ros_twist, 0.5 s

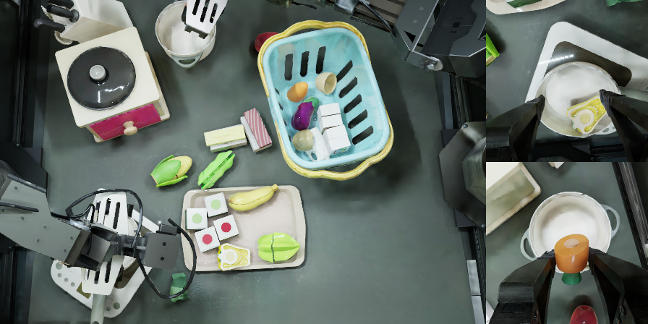R 301 78 112, 12 42 -90, 96 -29 -1, 30. L -95 210 88, 8 -3 -100, -98 16 -8, 59. Camera -166 3 891, 23 0 -97, -4 -100 -1

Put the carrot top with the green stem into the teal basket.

right_twist: {linear: {x: -0.071, y: -0.114, z: 0.093}, angular: {x: -0.17, y: 0.04, z: 0.00}}
right_gripper: {position: 0.000}
left_twist: {linear: {x: 0.000, y: 0.000, z: 0.000}, angular: {x: 0.00, y: 0.00, z: 0.00}}
left_gripper: {position: 0.059}
